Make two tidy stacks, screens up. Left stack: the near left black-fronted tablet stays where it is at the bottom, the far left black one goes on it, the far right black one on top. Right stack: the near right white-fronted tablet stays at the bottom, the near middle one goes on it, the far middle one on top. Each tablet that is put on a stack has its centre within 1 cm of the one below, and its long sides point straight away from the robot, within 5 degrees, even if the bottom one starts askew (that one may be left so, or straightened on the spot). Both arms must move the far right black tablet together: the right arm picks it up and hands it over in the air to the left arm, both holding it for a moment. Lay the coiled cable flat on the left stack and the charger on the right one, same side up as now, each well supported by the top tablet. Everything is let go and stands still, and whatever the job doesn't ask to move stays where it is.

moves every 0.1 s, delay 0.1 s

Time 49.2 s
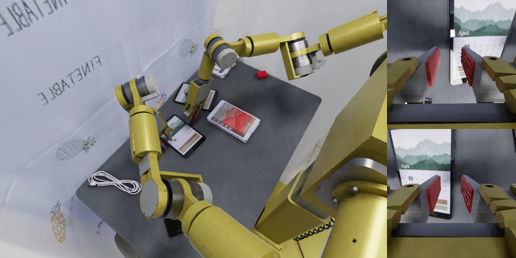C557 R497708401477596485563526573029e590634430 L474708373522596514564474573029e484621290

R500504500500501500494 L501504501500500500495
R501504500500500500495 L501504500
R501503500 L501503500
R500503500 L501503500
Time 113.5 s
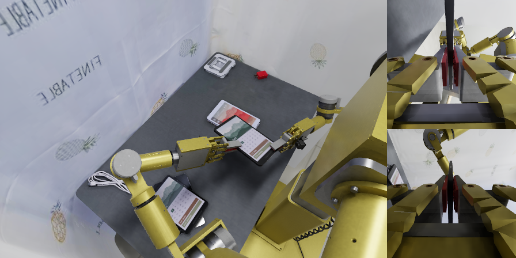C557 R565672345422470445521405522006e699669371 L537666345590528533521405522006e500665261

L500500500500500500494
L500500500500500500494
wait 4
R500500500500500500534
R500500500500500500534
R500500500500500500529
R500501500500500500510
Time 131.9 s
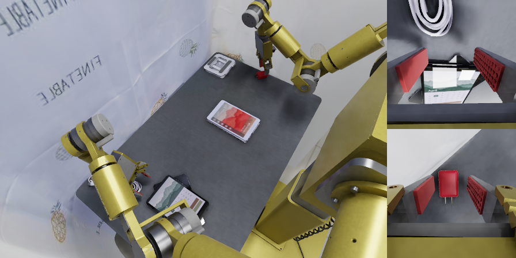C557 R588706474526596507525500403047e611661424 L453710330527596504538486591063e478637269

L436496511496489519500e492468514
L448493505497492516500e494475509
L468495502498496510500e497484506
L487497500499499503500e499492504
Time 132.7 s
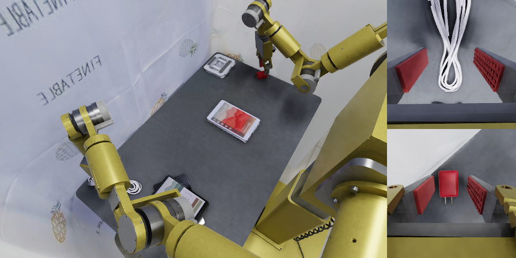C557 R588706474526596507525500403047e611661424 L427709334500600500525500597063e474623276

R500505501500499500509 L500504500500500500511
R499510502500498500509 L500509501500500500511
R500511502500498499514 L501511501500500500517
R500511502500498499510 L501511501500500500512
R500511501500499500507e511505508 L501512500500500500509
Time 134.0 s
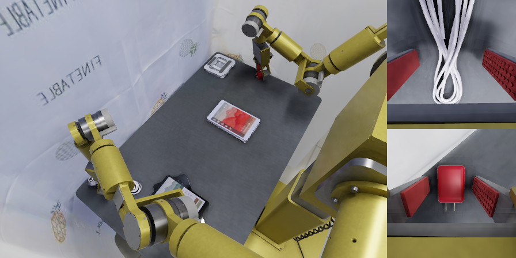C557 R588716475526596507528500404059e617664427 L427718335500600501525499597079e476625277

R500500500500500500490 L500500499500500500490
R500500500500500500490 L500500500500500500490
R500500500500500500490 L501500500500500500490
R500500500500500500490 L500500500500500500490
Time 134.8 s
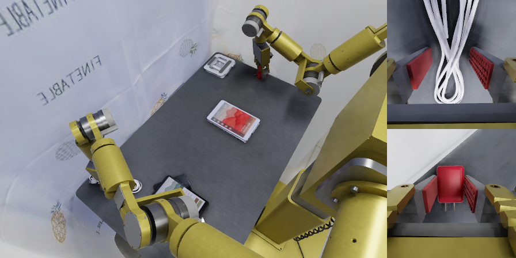C557 R588716475526596508528500404035e617664428 L427718335500600501525499597052e476625277

R500500500500500500495 L500500500500500500495
R500500500500500500495 L500500500500500500490
R500500500500500500505 L500500500500500500495
L500500500500500500495
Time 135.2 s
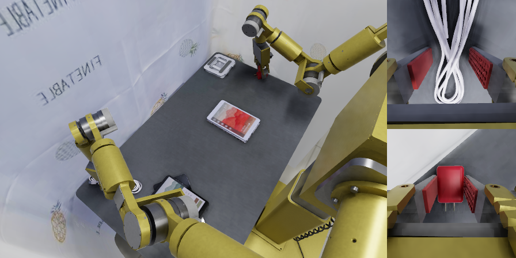C557 R588716475526596508528500404035e617664428 L427718335500600500525499597051e476625277

R500494500 L500494500500500500495
R500489500 L500488500500500500505
R500486500 L500486500
R500486500 L499486500
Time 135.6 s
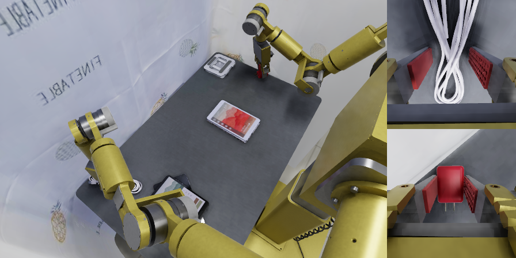C557 R588713475526596507528500404035e617664428 L428716335500600500525500597051e476625277

R499486500 L499486501
R499486500e500495510 L500486501
R499492501e502497509 L500492500
R501498502 L500498500
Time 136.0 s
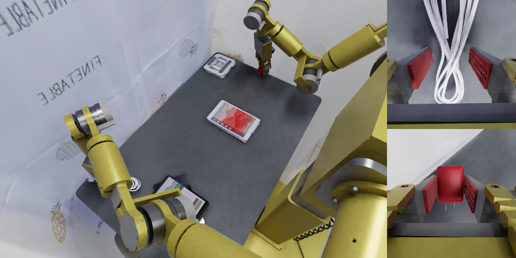C557 R588708475526596507529500404035e616662430 L427711335500600499526500597051e475624276

hold
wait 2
R496500499e498499500
R485499493500499501500e495497500
R471499486500498503500e492495500
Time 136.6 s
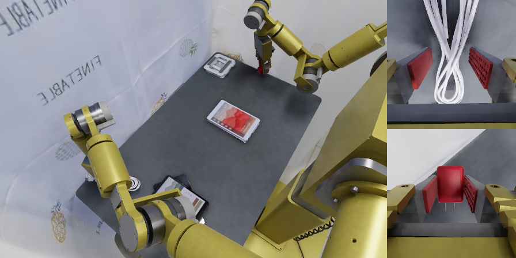C557 R586707475526596508528500404035e615661431 L427710335500600500526500597051e475624276

R460498478500497504500e488492499
R452497469499496504500e485490499
R448497460499496504500e482487498
R448496452499496503500e480485497
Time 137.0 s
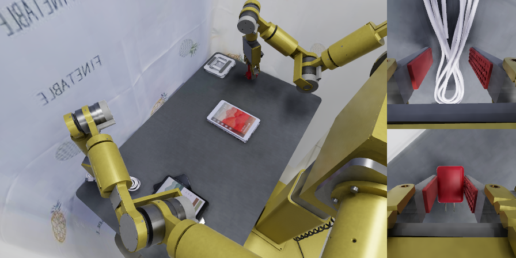C557 R569707464520598508532501405035e610658431 L427710335500600500526500597051e475624276

R452496445498496502500e479483497
R458495441498497501500e479482496
R466496440e479482494
R475497440500500499500e480482493
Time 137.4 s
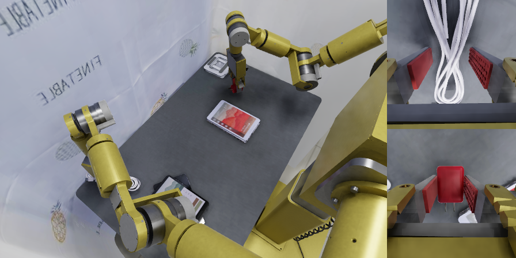C557 R549705440517598506535500406035e601651429 L427710335500600500526500597051e475624276

R485498443500501497500e481481493
R492499449501502496500e483482493
R498499456502502496500e485483493
R502500464502502496500e488486494
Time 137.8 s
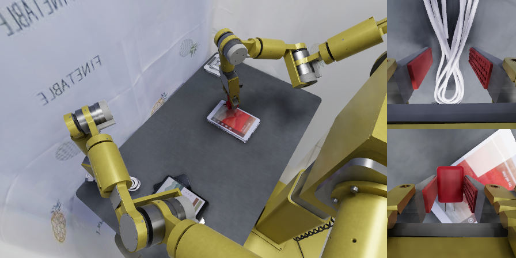C557 R544705416522597506532499405035e594643426 L427710335500600500526500597051e475624276

R504501473502503497500e491489495
R504501481502503498500e493492496
R503500490e496495497
R501499496e498497498
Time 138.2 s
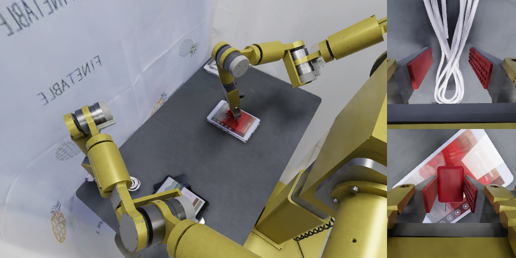C557 R545705406526596507528500404035e590639425 L427710335500600500526500597051e475624276

hold
hold
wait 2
L502500500500501500500e501502500
L510499502499504500500e502507499
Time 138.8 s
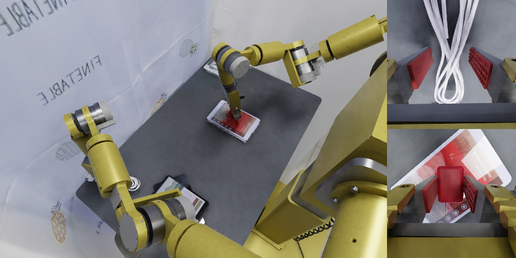C557 R545705405526596508528500404035e590639424 L427710335500600500526500597051e475624276

L520499503498507500500e505513499
L527498502498509499500e507520498
L532496500498511499500e509524497
L535494498498512500500e511527496
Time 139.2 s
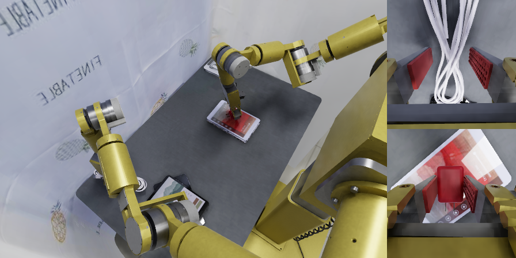C557 R545705405526596508528500404035e590639424 L436708335500600497536503593051e477630275

L535494495498511500500e512527495
L533493492499509500500e512526494
L528492490499508501500e512524494
L523493490500507501500e512521495
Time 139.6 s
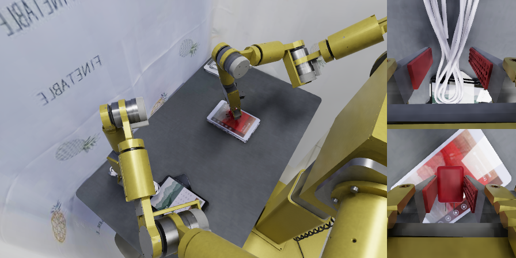C557 R545705405526596508528500404035e590639424 L450705332499600494550506587051e481640273

L518494491500505501500e509516496
L511497494e505509497
L504499498e502503499
hold
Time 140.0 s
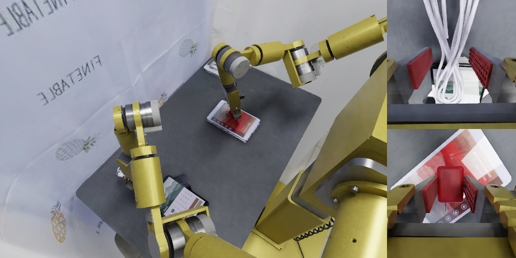C557 R545705405526596508528500404035e590639424 L456703329498600494554506584051e485646272

hold
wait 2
L504501499500501500500e503504500
L516505496500503500500e512515499
L530508492501505500500e524528497
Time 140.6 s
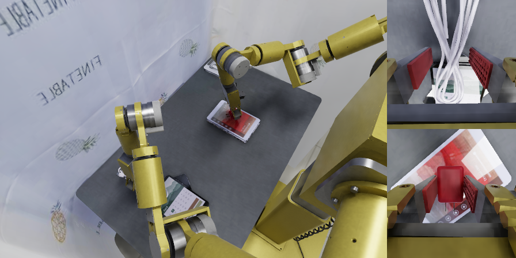C557 R545705405526596508528500404035e590639424 L458703329497600494555507583051e487648272

L541510487502505500500e534537495
L547510481502504500500e541540493
L548508476503502498500e544537491
L544506474504499497500e543532490
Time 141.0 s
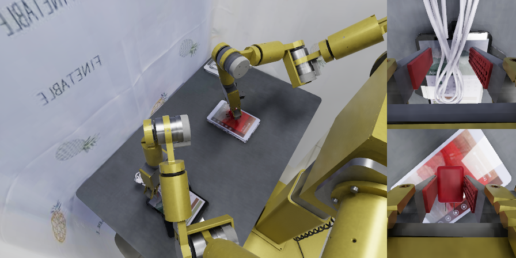C557 R545705405526596508528500404035e590639424 L474706322496600496561505579051e500662270

L535504477503497497500e536524492
L523503485501498498500e523514495
L509501494e509505498
L502501498
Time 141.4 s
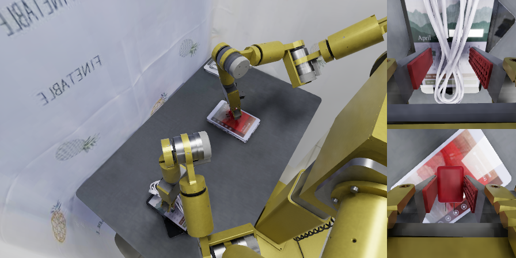C557 R545705405526596508528500404035e590639424 L486707314500600499558501581051e513671267

hold
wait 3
R500505500 L500505500
R500510501 L500510500
R500511500 L500510500
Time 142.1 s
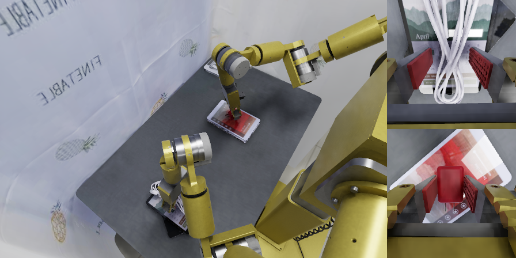C557 R545706405525596507528500404035e590639424 L487709314500600500558500581051e513671266

R500510500 L500509500e494502489
R501508500 L500508499e492501488
R501506500 L499507498
R500503500500500499526 L500504500500500500526
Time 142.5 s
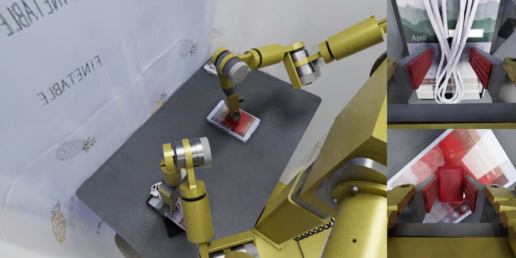C557 R545710405526596507528500404035e591640424 L487712314500600500558500581051e512672263

R500501500500500499526 L500501500500500500526
R500501500500500500521 L500500500500500500521
R500500500500500500506 L500500500500500500506
hold
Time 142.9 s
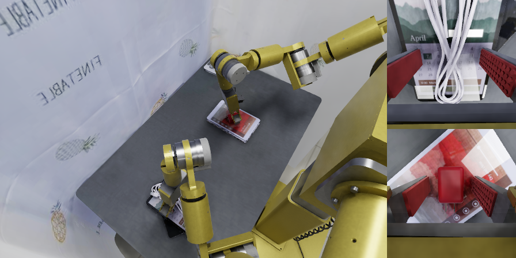C557 R545711405527596508528500404059e591640424 L487713314500600500558500581076e512672262

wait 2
R500494500 L500494500
R500488500 L500488499
R500486500 L500486500
R499487500 L500486501e490494503
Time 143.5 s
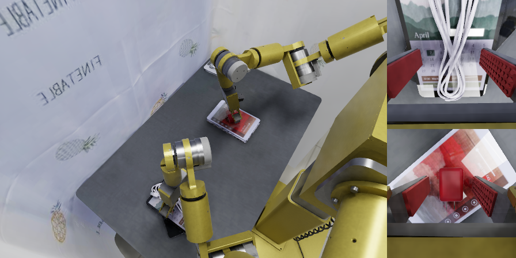C557 R545708405527596508528500404059e590639424 L487710313500600499559501581076e511671263

R499487500 L500486501e488493502
R500486500 L498486500
R500486500 L499486501
R499486500 L500486501
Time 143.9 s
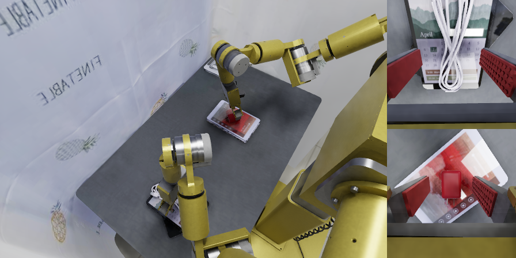C557 R545702405527596508528500404059e589637424 L487705313500600499559501581076e508669265

R499486500 L500486501e489493503
R500486500 L499486501e487492501
R500492500 L498492500
R499498499 L500498501
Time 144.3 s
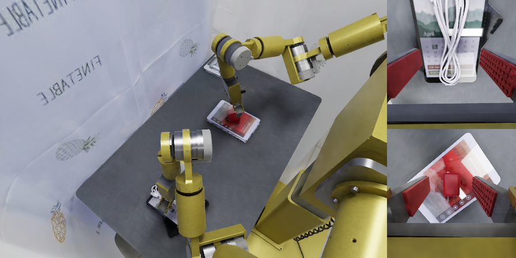C557 R545697405527596508528500404059e588635424 L487699314500600499558500581076e505666267

hold
hold
hold
hold
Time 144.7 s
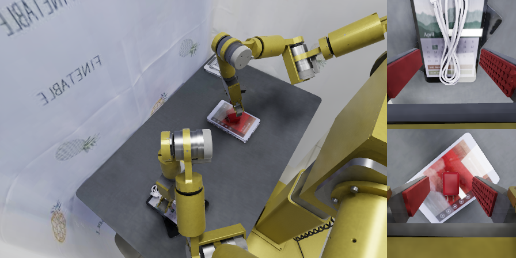C557 R545696405526596508528500404059e588635424 L487699314500600500558500581076e504666267

hold
hold
hold
hold
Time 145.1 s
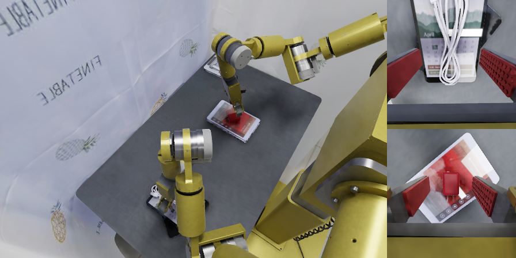C557 R545696405526596508528500404059e588635424 L487699314500600500558500581076e504666267

hold
hold
hold
hold
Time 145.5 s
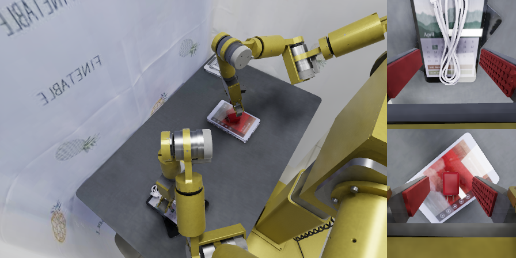C557 R545696405526596508528500404059e588635424 L487699314500600500558500581076e504666267

hold
hold
hold
hold
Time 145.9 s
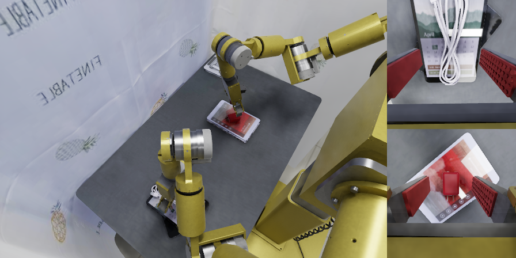C557 R545696405526596508528500404059e588635424 L487699314500600500558500581076e504666267

done
